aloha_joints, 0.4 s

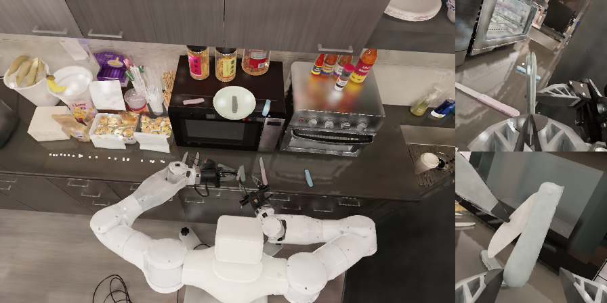R joints -19 -35 -30 -127 42 -5 -57, 420 -29 102, 87 48 -11, 49 -80 36, 43. L joints 42 -28 -24 -104 -82 17 -33, 419 21 133, 23 -94 -24, -85 -32 43, 1. Camera -84 34 1216, 50 3 -87, 10 -100 2
[0.739, -0.480, -0.413, -1.820, -1.434, 0.292, -0.579, 0.02, -0.333, -0.610, -0.523, -2.221, 0.737, -0.079, -1.002, 0.57]

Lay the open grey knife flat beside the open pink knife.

[0.507, -0.542, -0.400, -1.757, -1.356, 0.709, -0.655, 0.00, -0.303, -0.565, -0.520, -2.227, 0.752, -0.083, -0.964, 0.32]
